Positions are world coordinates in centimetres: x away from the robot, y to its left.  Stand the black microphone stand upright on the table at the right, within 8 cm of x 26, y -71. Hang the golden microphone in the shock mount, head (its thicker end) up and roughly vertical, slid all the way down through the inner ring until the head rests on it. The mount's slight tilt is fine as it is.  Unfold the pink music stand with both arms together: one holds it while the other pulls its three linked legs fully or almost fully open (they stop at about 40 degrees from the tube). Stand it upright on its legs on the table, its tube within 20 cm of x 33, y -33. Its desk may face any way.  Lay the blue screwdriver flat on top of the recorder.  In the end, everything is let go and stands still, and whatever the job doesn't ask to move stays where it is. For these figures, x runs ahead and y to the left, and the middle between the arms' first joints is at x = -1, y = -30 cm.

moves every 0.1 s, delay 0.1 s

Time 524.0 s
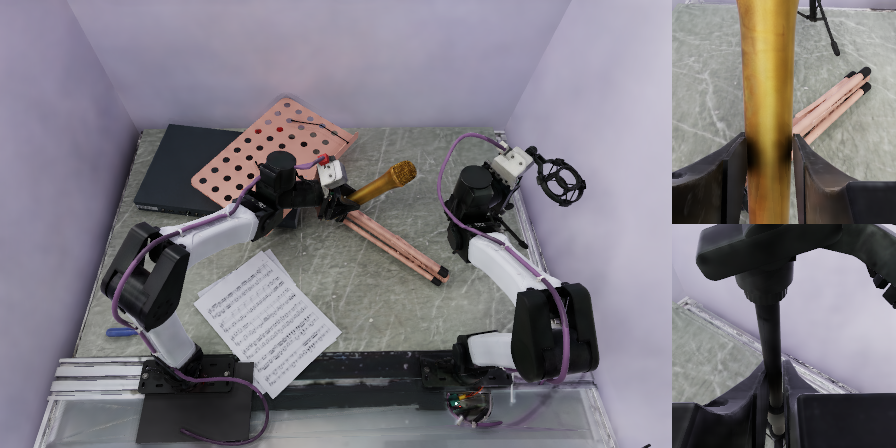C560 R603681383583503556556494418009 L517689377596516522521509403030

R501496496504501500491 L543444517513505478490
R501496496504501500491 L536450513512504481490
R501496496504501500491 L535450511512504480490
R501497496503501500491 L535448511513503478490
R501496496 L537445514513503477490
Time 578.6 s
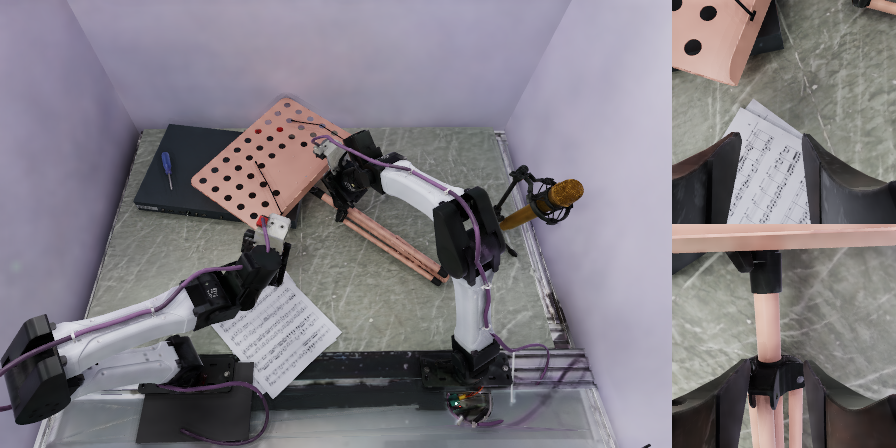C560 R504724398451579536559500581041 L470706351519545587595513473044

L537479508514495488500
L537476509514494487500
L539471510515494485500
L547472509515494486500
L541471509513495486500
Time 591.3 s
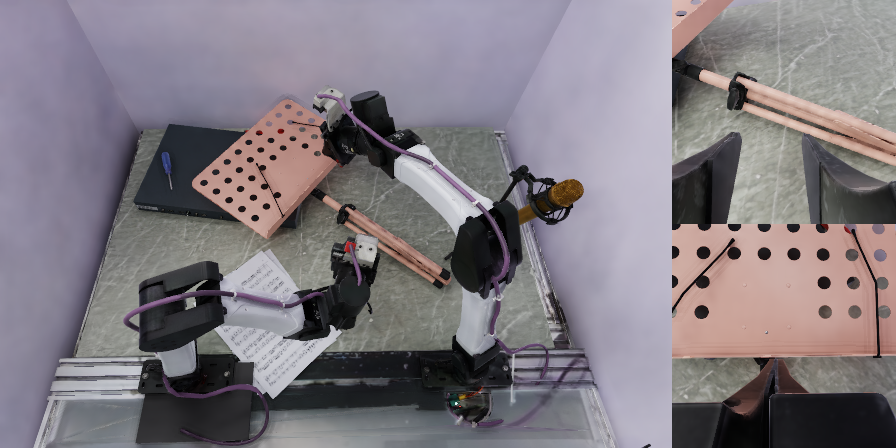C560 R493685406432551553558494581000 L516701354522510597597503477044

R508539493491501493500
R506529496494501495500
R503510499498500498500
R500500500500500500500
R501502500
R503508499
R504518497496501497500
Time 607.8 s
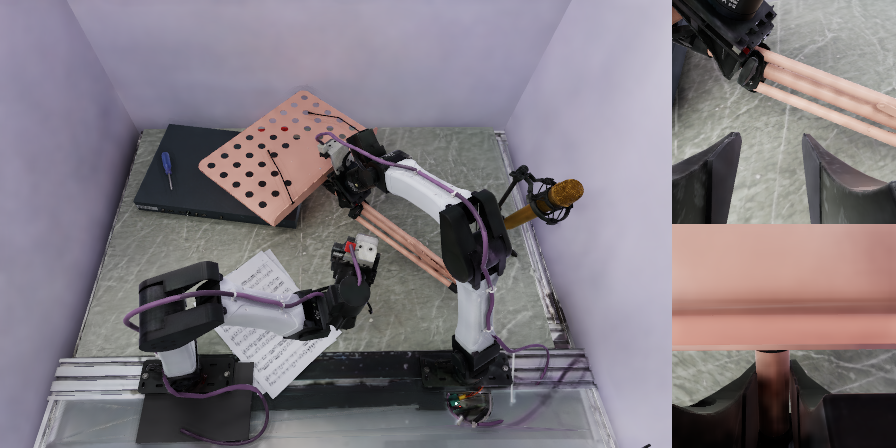C560 R507720394451580534562505578018 L516701354522510597597503477044

R488416522524501521490
R488420521523501520490
R488423521522501519490
R486426522522500518490
R485432522521499517490
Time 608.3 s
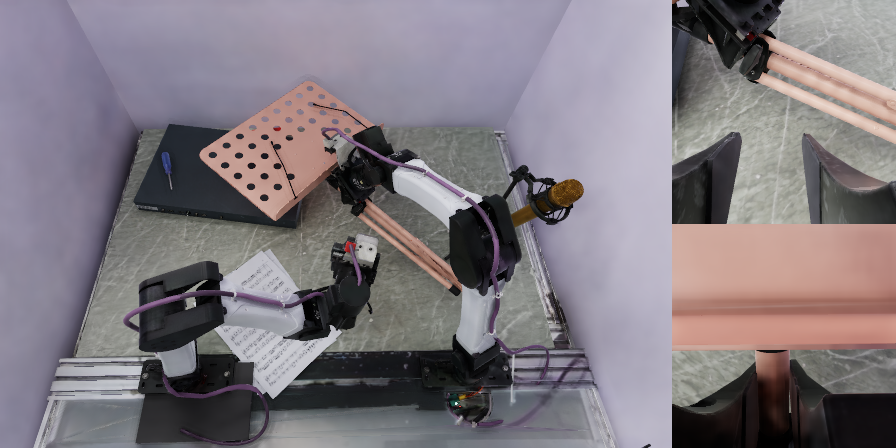C560 R508715394449578537564506576018 L516701354522510597597503477044

R489419521524501520490
R489420521524501519490
R489421521524501519490
R487423523524500518490
R485429523523499517490
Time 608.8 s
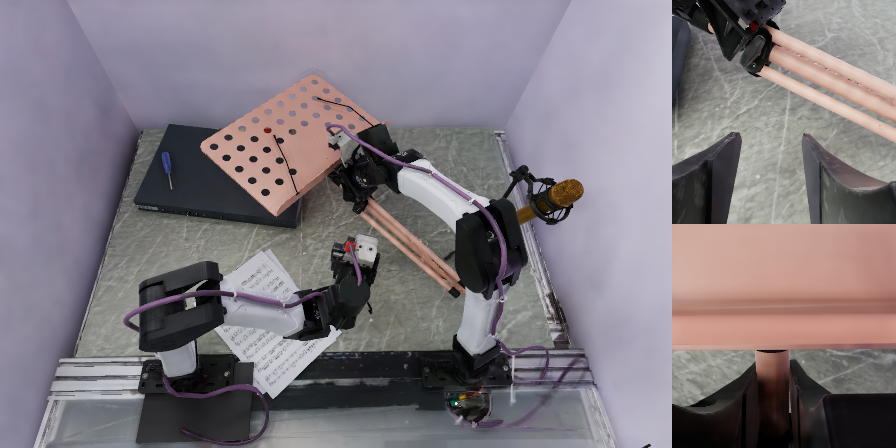C560 R508711394448575540566506575018 L516701354522510597597503477044

R490417521525501520490
R490419520524501519490
R490420520524501519490
R488422522525500518490
R486428522524499517490
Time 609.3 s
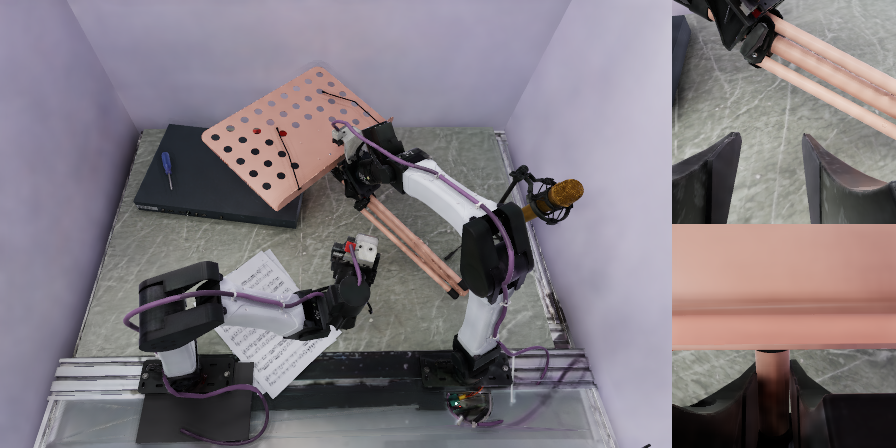C560 R509708394447573543567506574018 L516701354522510597597503477044

R486432521523499516490
R491418520526502519490
R491418520526502519490
R491419520526501519490
R489420523526501518490
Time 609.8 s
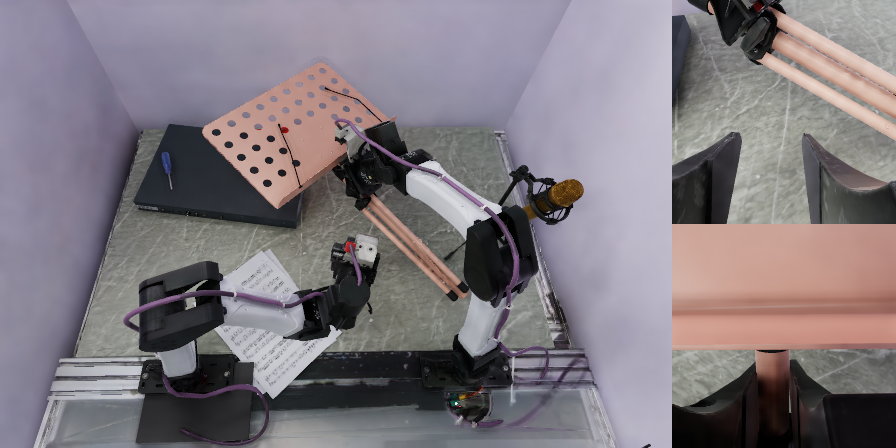C560 R510705393446571544569507572018 L516701354522510597597503477044

R488425524526500517490
R487430523525499516490
R487431521524499515490
R487432521524499515490
R487432521524499515490
R487431522524499515490
R487431521524499515490
R487431522524499515490
R487431522524499515490
R487431521524499515490
R500500500500500500490
hold
R499497501
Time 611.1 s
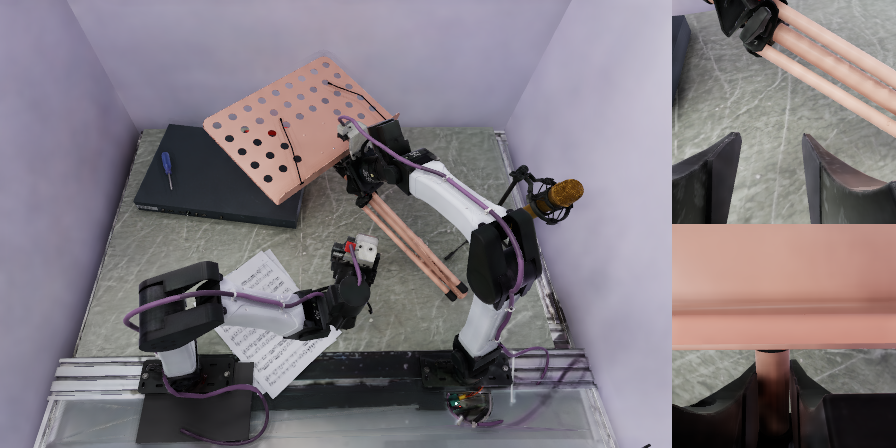C560 R511705392447573543569508572018 L516701354522510597597503477044

R496491507505500503490
R492481515510500505490
R489474521513500507490
R487471523515500508490
R487470523515500508490
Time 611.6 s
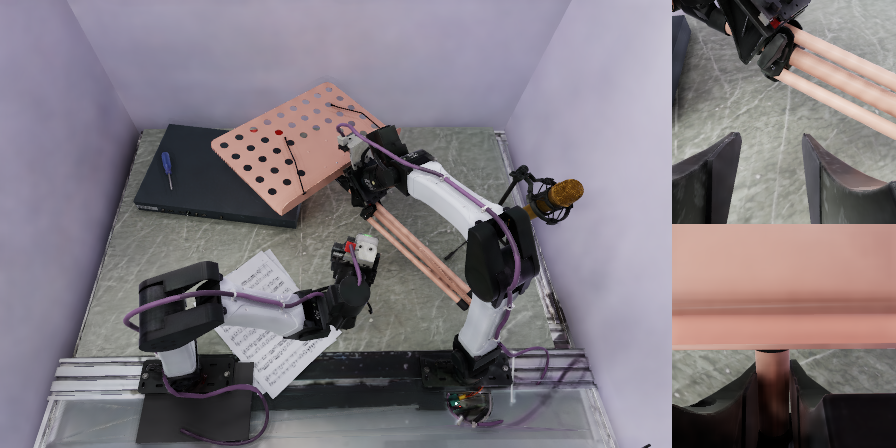C560 R514710388451579537570510571018 L516701354522510597597503477044

R487470523515500508490
R487470523515499509490
R486470523515499509490
R486470523515499509490
R486470523515499509490
R486470523515499509490
R486470523515499509490
R486471523515499509490
R487471522514499508490
R488473520513500508490
R489474518512500507490
R490475517512500507490
R491469517514500509490
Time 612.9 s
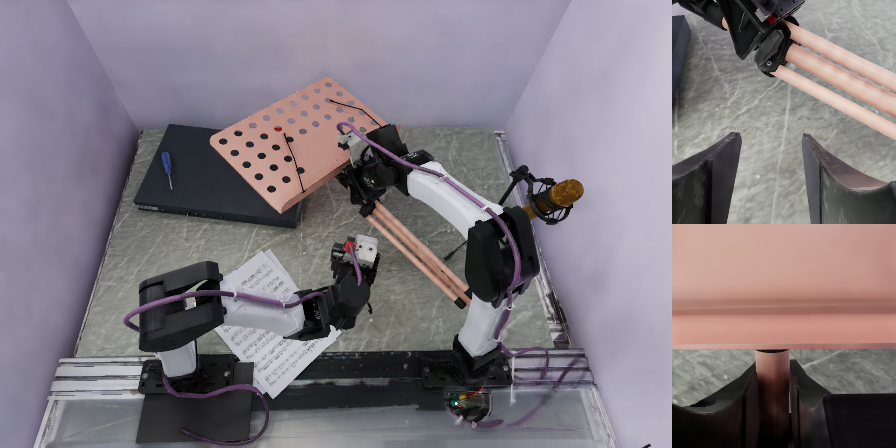C560 R513710389450577539570510571018 L516701354522510597597503477044

R493463518516501510490
R496454518518502512490
R499445517521504514490
R502433517523505516490
R503424518526507518490
R499430520524505517490
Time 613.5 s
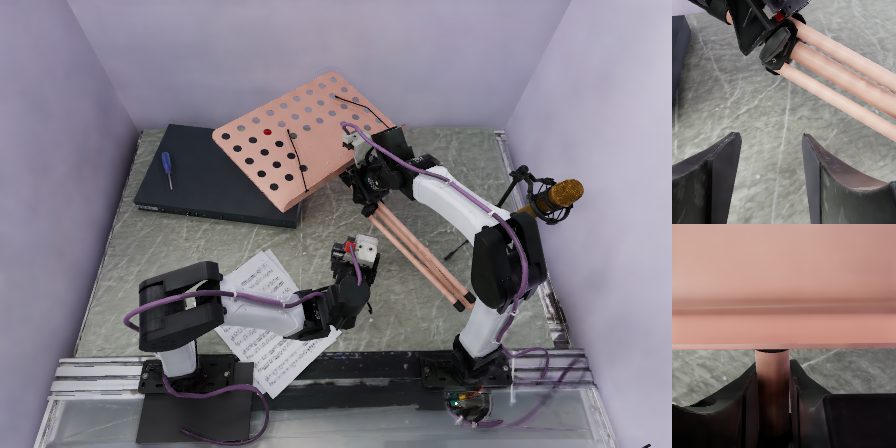C560 R515705389448573545572509569018 L516701354522510597597503477044

R498428521525506517490
R499428521525507516490
R501428519525508516490
R504425519526509516490
R506419521528510516490
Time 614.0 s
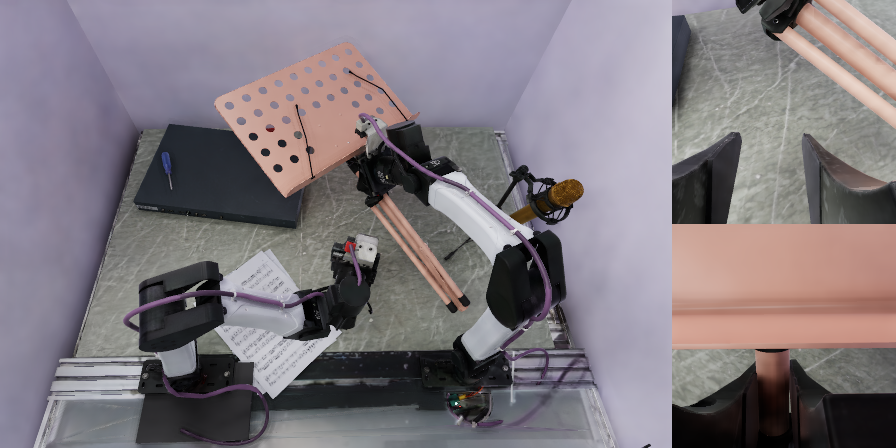C560 R516694390444562555575508566018 L516701354522510597597503477044

R504427522527509514490
R505423523529510514490
R506421523530511515490
R505429522527510513490
R507423521529511514490
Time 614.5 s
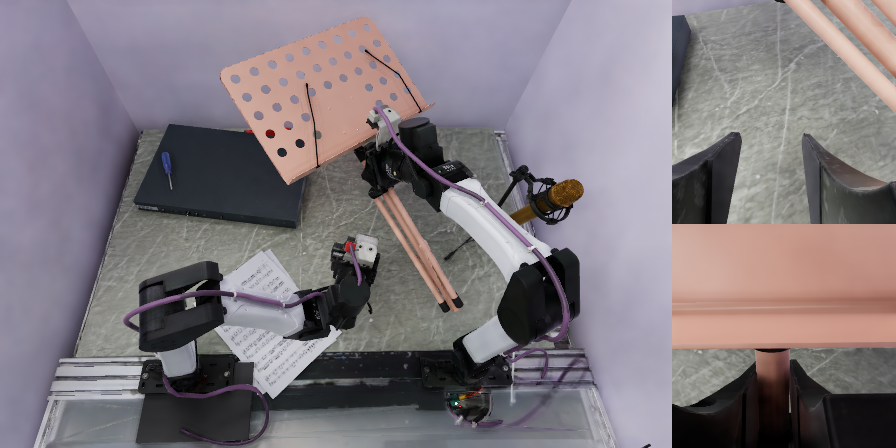C560 R519684391445552565579506561018 L516701354522510597597503477044

R505429521527510513490
R507423521530511514490
R505427520528510513490
R507420520531511515490
R505424519529510514490
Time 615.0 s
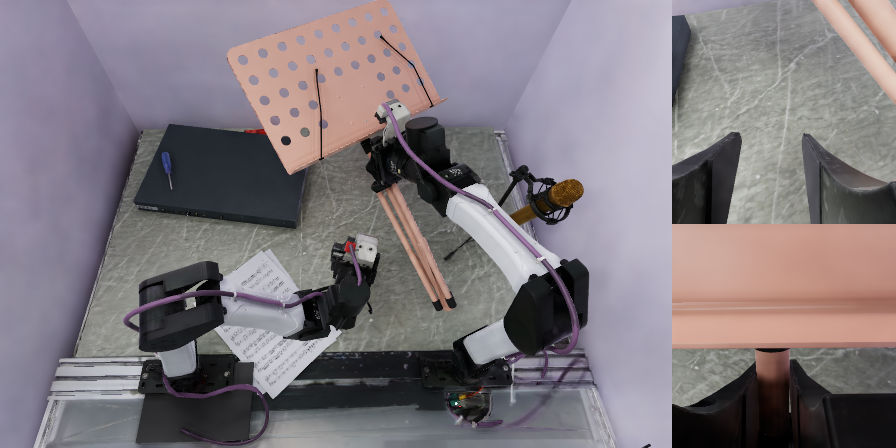C560 R521678392448546572583504556018 L516701354522510597597503477044

R503429518528508513490
R505421517531510514490
R504425517529509514490
R504428516528509513490
R507418516531511515490
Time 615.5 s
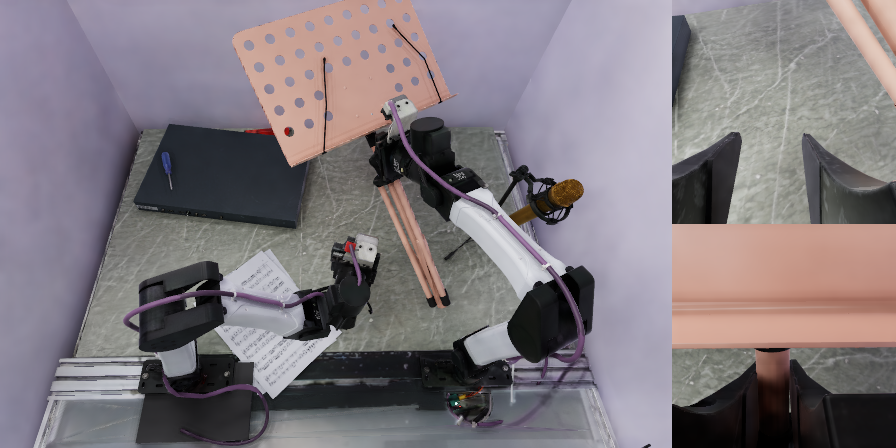C560 R522674393451540578585502552018 L516701354522510597597503477044

R505420515530510515490
R505423514529509514490
R502426512527507514490
R505418512532510515490
R505421511531509514490
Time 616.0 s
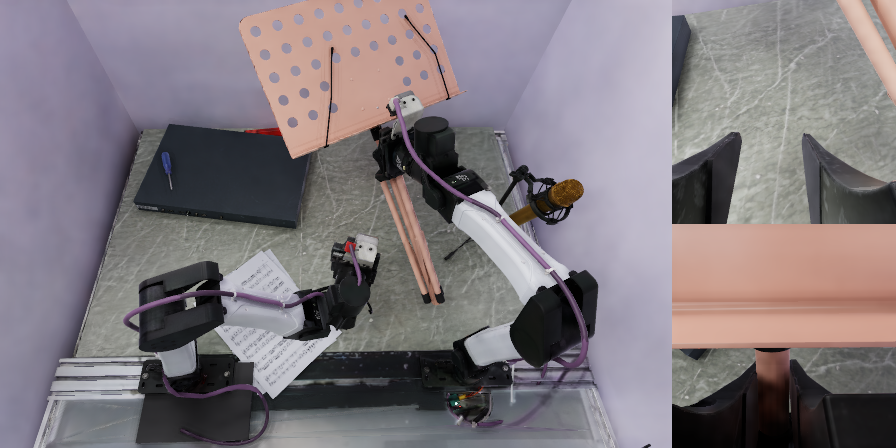C560 R524671395454535582587501549018 L516701354522510597597503477044

R505423511530509514490
R504424511528507514490
R503426510527507514490
R507418510531510515490
R507419509531510515490
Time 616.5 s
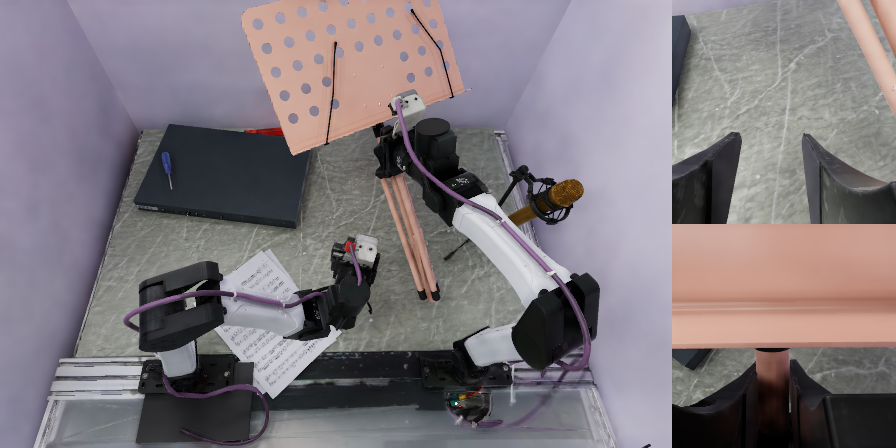C560 R524669395456531585589500546018 L516701354522510597597503477044

R507420509530510515490
R506421508529508515490
R505423508528507514490
R504426507526506514490
R508419507531510515490
